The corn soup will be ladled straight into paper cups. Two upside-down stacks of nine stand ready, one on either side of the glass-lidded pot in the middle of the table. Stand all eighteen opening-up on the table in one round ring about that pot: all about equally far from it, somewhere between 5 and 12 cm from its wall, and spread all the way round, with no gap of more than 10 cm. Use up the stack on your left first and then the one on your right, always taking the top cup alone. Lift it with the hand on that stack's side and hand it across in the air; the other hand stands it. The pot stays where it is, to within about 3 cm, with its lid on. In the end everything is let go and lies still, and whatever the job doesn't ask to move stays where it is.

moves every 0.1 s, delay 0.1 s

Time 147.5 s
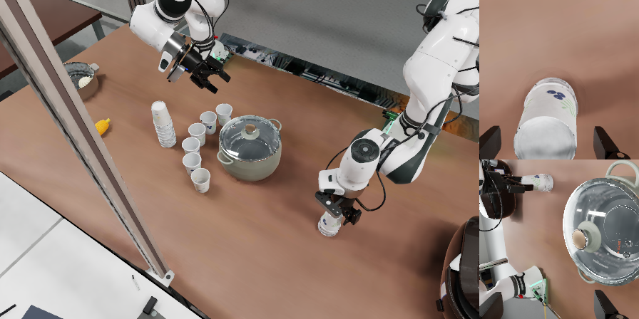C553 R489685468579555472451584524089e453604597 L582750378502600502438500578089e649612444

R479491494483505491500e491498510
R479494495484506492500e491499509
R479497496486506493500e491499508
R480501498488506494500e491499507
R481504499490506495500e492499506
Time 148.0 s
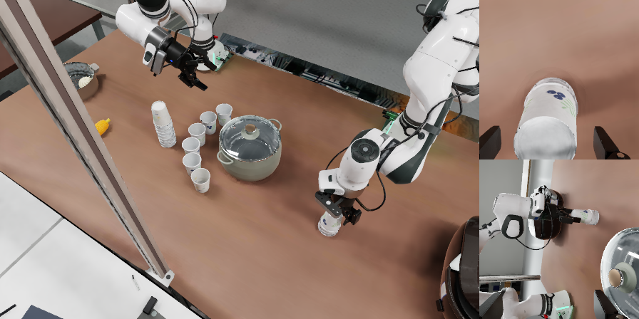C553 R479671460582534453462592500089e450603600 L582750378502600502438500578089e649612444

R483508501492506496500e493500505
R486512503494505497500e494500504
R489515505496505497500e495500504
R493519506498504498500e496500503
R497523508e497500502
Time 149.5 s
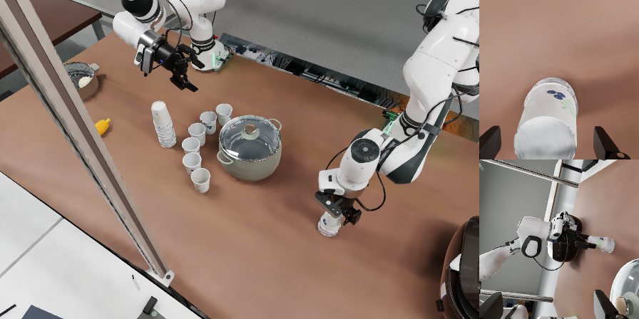C553 R472672459579522443467594491089e447603602 L582750378502600502438500578089e649612444

R499497499
R499498500
hold
hold
hold
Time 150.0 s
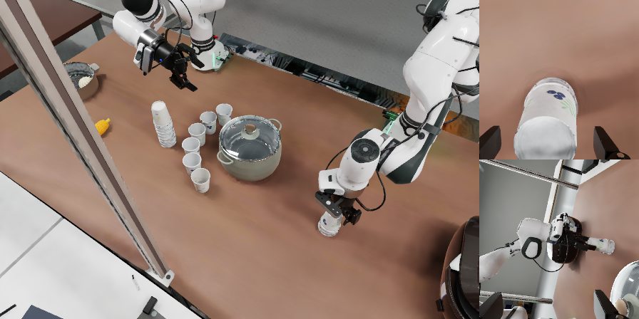C553 R472671459579522442467594490089e447603602 L582750378502600502438500578089e649612444

hold
R501502500 L500500500500500500460
R502502499 L500500500500500500460
R503503498 L500500500500500500460
R504504497 L500500500500500500460
R505505496500499500500 L500500500500500500460
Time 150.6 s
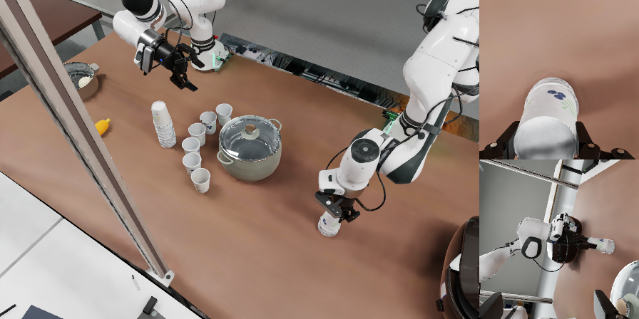C553 R472671459579522443467594490089e447603602 L582750378502600502438500578056e649612444

R506507495 L500500500500500500460
R508508493499499499500 L500490500500500500460
R509510491498499498500 L500481500
R510511489497499497500 L500457500
R511512487496499497500 L501437502
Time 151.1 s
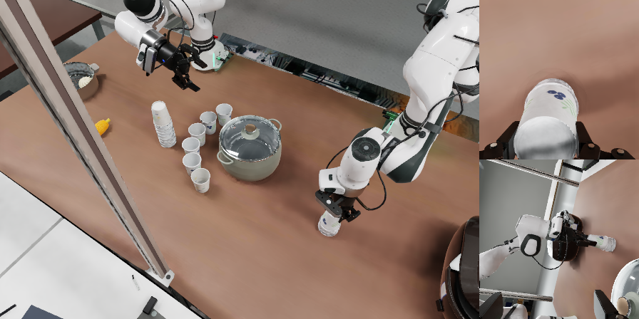C553 R475671459580522443467594490089e447603601 L582746377502600501438500578056e651610447

R512512485495498496500 L495419506502500502490
R513512484494498496500 L489410510503500504490
R513511483494498495500 L476418520508501511490
R513510481494498495500 L465431529512502517490
R513509481494498495500 L459448533515502522490
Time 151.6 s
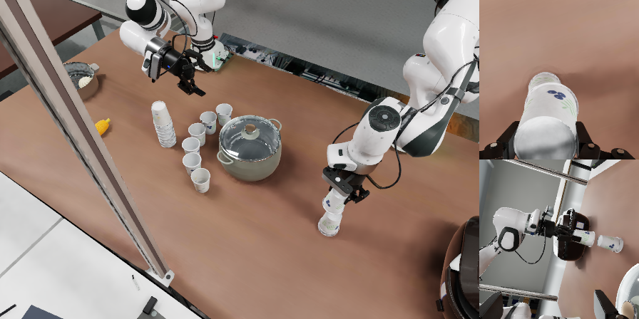C553 R479675457582516445471595485089e449604597 L577716383491599506437490577056e660604457

R513507479494498496500 L457460532516502524490
R512506478494498496500 L456467532517502525490
R512505478494498496500 L456470532517502526490
R511505478494499496500 L457471532517501526490
R510506479494499497500 L457471533516501527490
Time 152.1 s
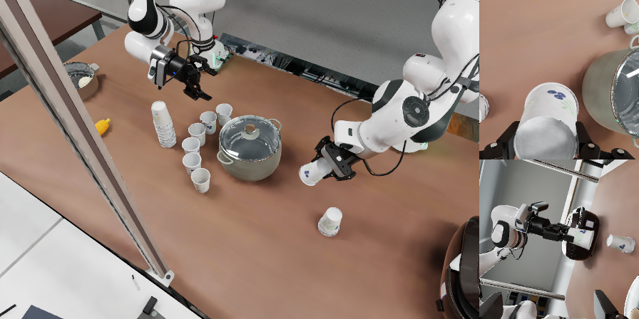C553 R484676455584510446476595480089e451606591 L559702397458587527447453571056e664602462

R510505480494499497500 L458472535516501527490
R509504480494499497500 L458473537516501527490
R508503480494499497500 L457475539516502527490
R508504481495499497500 L455476540516502527490
R507504481495499497500 L453477540516502527490
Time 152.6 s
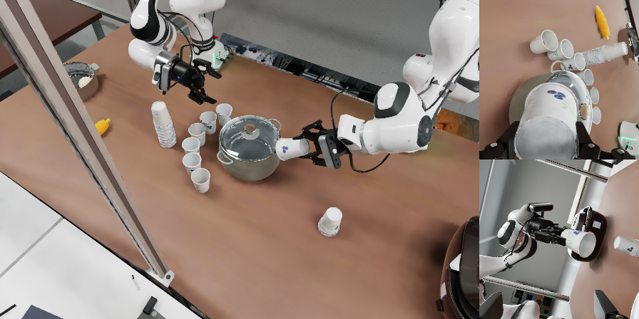C553 R488677452585506447478594475089e453607587 L543691410430558542470423556056e663603462

R507504481495499497500 L451480538516502527490
R507503482496500497500 L448483537516502527490
R506503482496500497500 L446486536516502527490
R506503483496500498500 L445488534515501525490
R505502483496500498500 L445489533514501523490
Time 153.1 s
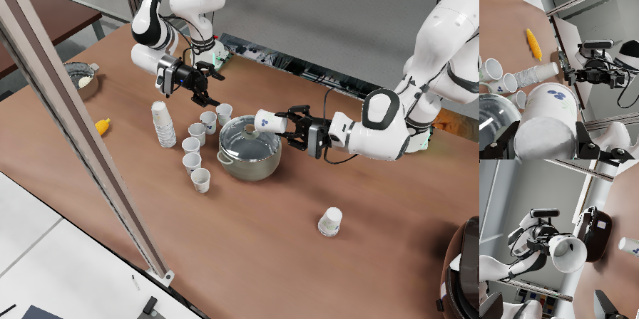C553 R490678451586503448480594473089e454608584 L526682426416521550500408539056e659604459

R504502484497500498500 L449491530510502518490
R504502484497500498500 L451492527508502513490
R503503485497500498500 L458492518505502509490
R502503485497501498500 L463493512503502506490
R501503485497501498500 L473496504501501504490
